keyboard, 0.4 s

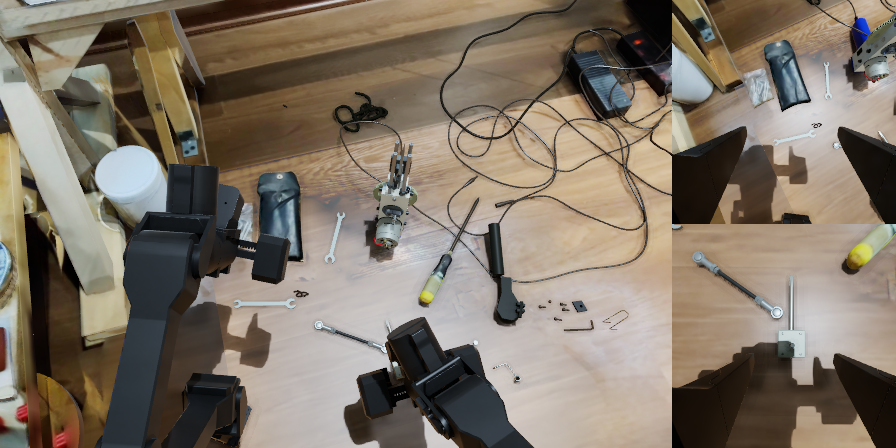R 114 858 189, -12 91 39, 96 1 27, 72. L -154 692 337, 11 87 49, 98 0 -22, 86. Camera 910, -1 88 47, 100 1 0

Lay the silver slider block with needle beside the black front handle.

R> a1 f14 w5 x21
